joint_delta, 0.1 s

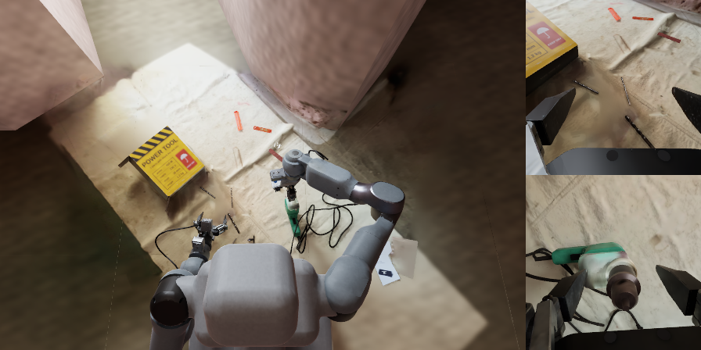R joints 1 55 -62 86 1 -41 -71, 397 -127 186, -17 2 -99, 97 18 -16, 77. L joints 115 -75 -29 -124 -10 14 -1, 298 204 232, 81 -12 -57, -13 -99 3, 101. Camera 73 -23 1539, 29 1 -96, -1 -100 -1

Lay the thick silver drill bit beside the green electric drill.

R501502498497499499498502
